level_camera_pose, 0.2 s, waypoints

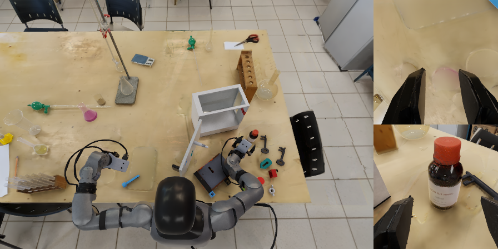R 315 967 376, 63 27 73, 76 -1 -65, 69. L -335 872 252, 4 96 28, -33 27 -91, 33. Camera 1024, -1 90 44, 100 1 0
R579742344563527573576499435069 L416718313504596528467527409033

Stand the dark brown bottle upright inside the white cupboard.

R579742344563527573576499435070
